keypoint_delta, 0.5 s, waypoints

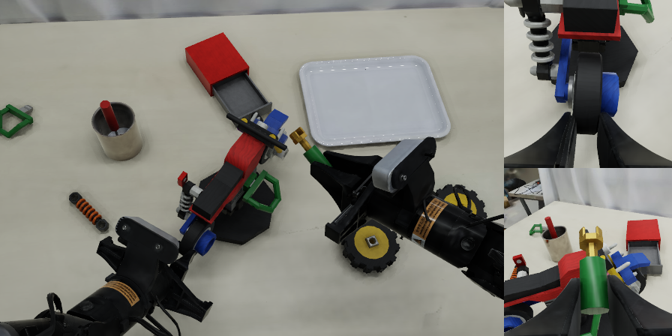R 114 525 286, -72 29 64, 69 15 71, 19. L -76 649 208, 39 66 64, 85 1 -53, 18. Camera 737, 3 88 47, 100 -4 0

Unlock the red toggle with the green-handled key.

R461558443490536443457537421 L502500502485498509515499491
